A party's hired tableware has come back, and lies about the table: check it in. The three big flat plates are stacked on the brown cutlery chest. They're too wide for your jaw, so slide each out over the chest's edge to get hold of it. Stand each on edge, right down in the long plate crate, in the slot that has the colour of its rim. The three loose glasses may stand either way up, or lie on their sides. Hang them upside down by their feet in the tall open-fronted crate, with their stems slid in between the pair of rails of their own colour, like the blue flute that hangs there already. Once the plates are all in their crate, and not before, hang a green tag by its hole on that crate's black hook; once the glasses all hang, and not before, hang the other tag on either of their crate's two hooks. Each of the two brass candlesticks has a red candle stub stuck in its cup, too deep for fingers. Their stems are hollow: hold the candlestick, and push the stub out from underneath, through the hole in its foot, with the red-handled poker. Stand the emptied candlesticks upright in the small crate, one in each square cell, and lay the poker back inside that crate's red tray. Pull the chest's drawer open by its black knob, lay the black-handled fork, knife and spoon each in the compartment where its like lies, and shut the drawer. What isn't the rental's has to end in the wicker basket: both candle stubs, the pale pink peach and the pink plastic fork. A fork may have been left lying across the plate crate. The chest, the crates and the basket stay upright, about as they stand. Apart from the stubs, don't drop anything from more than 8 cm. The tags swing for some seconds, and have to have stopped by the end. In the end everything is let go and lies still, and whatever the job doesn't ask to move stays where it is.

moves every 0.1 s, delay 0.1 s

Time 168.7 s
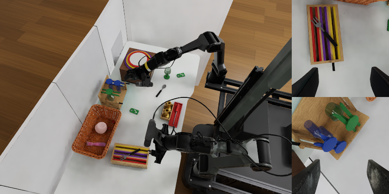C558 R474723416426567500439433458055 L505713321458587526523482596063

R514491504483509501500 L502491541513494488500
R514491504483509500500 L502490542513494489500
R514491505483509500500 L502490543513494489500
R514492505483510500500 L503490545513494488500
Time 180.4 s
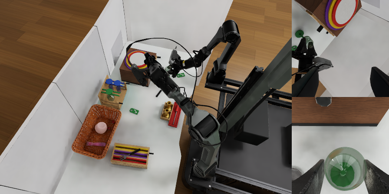C558 R534757460432571520528500596045 L507688412495561579448431551063

R498471494487505502490
R496477490481507502490
R495480487478508502490
R493480486476509502490
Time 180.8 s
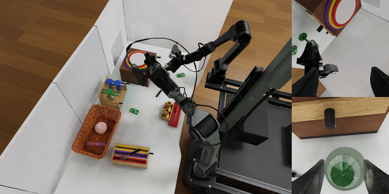C558 R532747459431571515533513593045 L507688412495561579448431551063

R493480485475510502490
R492480484474510502490
R492479484474510502490
R492478484475510501490
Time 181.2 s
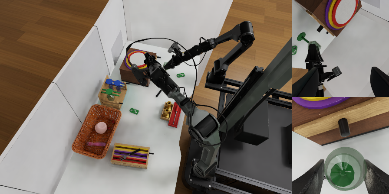C558 R529741454430572503542537583045 L507688412495561579448431551063

R492478484474510501490
R493477485474510501490
R493478485476509501490
R492476484475510502490
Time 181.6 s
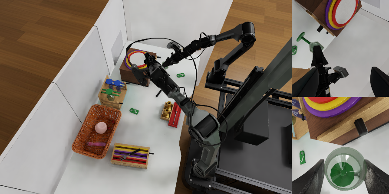C558 R526734450429570492550557565045 L507688412495561579448431551063

R492476484474510502490
R492475484474510502490
R492474484474509502490
R492473484473509501490
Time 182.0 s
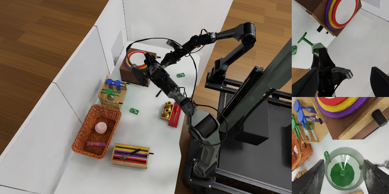C558 R524726446427566483555572542045 L507688412495561579448431551063

R492473484473509501490
R492473484473509501490
R493473484474508501490
R492472485474508501490
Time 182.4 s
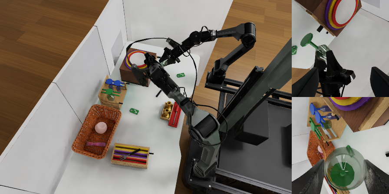C558 R521719442424559474557581515045 L507688412495561579448431550063

R492472485473508502490
R492471485473508502490
R493471485473508501490
R493472485475507501490
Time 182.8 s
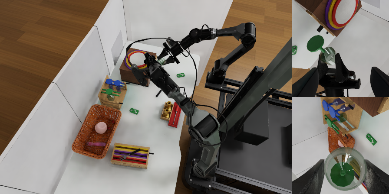C558 R518711439420550468556582487045 L507688412495561579448431550063

R494475486477505501490
R496478486481504501490
R498484488486502501490
R498486490488501501490
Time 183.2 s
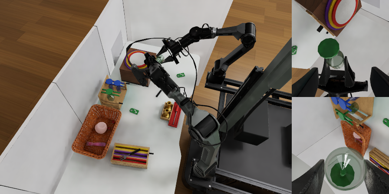C558 R515704437416543465554577466045 L507688412495561579448431550063

R498487491490501501490
R498486490489501501490
R498486490489501501490
R498486490489501501490
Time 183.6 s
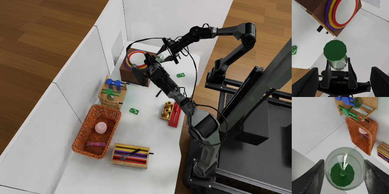C558 R514702436415539464552574457045 L507688412495561579448431550063

R498486491490501501490
R499488492492500501490
R500491493494499501490
R501493493496498501490
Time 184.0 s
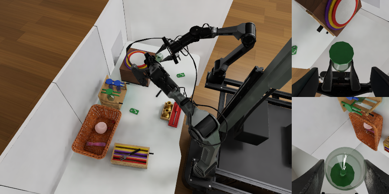C558 R514700435414536464551570450045 L507688412495561579448431550063

R501494493497498501490
R501494493497498501490
R501494494497498501490
R501495495
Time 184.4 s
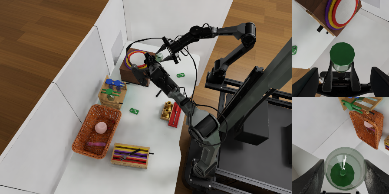C558 R514699435414536463551570450045 L507688412495561579448431550063

R501497496
R500499498
R500499500
hold
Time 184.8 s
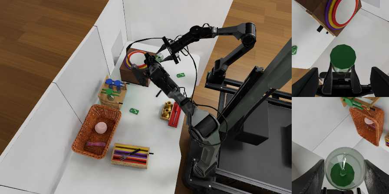C558 R514698434414534461551569449045 L507688412495561579448431550063

hold
hold
hold
L500506507
L499511514
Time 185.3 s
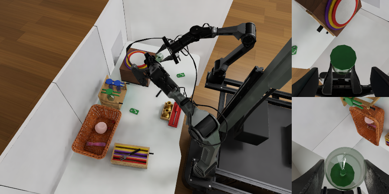C558 R514698433414534461551569449045 L507688412495561579448431551063

L499509513
L498509514
L498508513500500501500
L498507514
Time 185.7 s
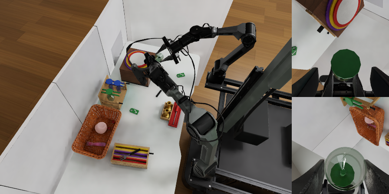C558 R514698433414534461551569449045 L507691416496562578448432551063

L498505510
L498505508
L497504507
L498504507
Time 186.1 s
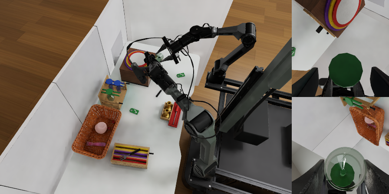C558 R514698433414534461551569449045 L507694419496562578448432551063

L498505508
L498505508
L498504507
L498502504
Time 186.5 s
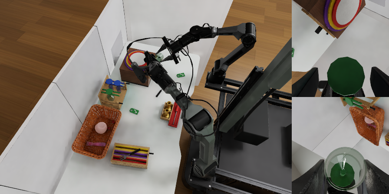C558 R514698433414534461551569449045 L507696422496562578448432551063

L498500502
L498499501
L498499501
hold
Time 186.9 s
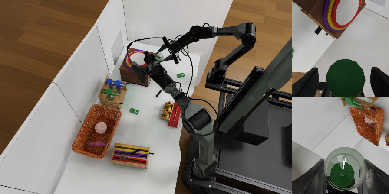C558 R514698433414534461551569449045 L506696422496562578448431551063

hold
hold
hold
L500500500500500501460
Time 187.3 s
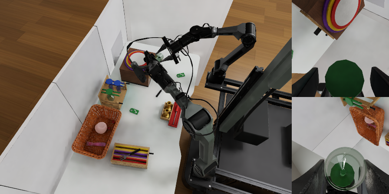C558 R514698433414534461551569449045 L506696422495562578449431551063

L500500500501500501460
L500500500500500500460
L500500500500500500460
L500500500500500500460
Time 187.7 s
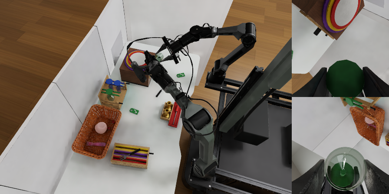C558 R514698434414534461551569449045 L506696422495562578449431551043

L500500500500500500460
hold
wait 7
R500501499501500500524
R500501500500500500524
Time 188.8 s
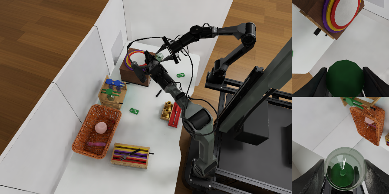C558 R514698434414534461551569449046 L506696422495562578449431551043

R500501500500500500521
hold
hold
hold
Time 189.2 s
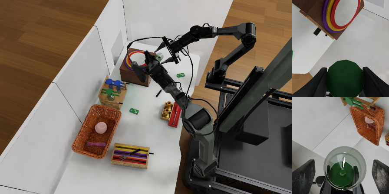C558 R514698433414534461551569449067 L506696422495562578449431551043

hold
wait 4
R512495508500501500500
R524490515
R523491513
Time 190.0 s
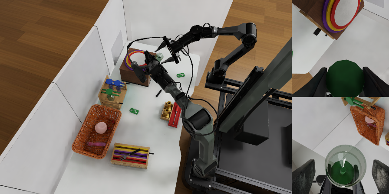C558 R515696434414533461550570449067 L506696422495562578449431551043

R523490516502504501500 L492512496495502506490
R523488520502507503500 L484524492489503512490
R520482528504512507500 L478532490485504517490
R515478532505516510500 L476535488483504518490
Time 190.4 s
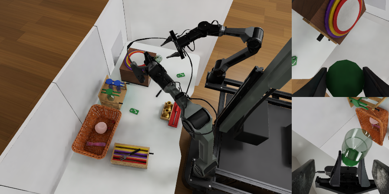C558 R523691440411530467544572447067 L504700421492566575455431556043

R508484525504512508500 L483524491488504513490
R505481528504514509500 L485522492488504513490
R506477533504516510500 L483523492487504514490
R505480529503514508500 L486519493489503512490
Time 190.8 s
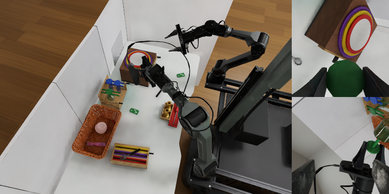C558 R526685448405522480530579446067 L497709418483574565468434568042

R503488519502509505500 L482523492487504513490
R501495510501505502500 L479525491486505515490
R500498506500503501500 L476529490484506518490
R500499505 L473530489483506519490
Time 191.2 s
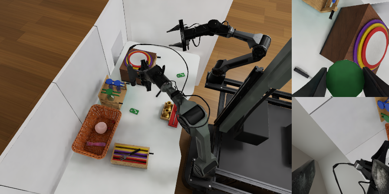C558 R527681453402518488521581446067 L491717415475580554481441578042

R500499504 L473532488482506519490
R500499504 L473534488481506519490
R500500503 L473534488481506518490
R500500502 L472533488481506518490
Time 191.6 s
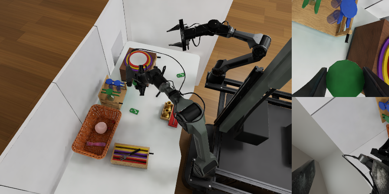C558 R527681454402517489520581446067 L482727412461583541498455589042

L472532488482507518490
L472530488482507517490
L481521492487505512490
L482515492489503510490
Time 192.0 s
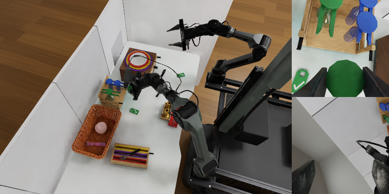C558 R527681454402517490520581445067 L474738408449581528512475596042

L482512492491502509490
L482510492492502509490
L483509492493502508490
L488505493496501505490
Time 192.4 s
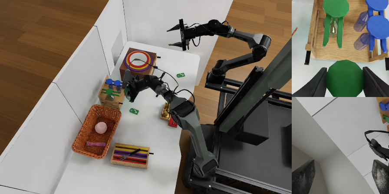C558 R527681454402517490520581445067 L469742406442578522518486597042

L489504493496500505490
L489503493496500504490
L488504493496500505490
L487503493496500504490
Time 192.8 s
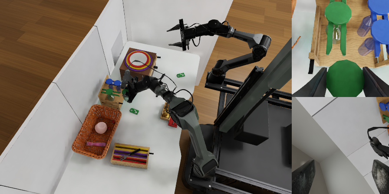C558 R527681454402517490520581445067 L466743406439576520521491597042

L487502494496500505490
L487501494496500505490
L489499495497500504490
L492496496
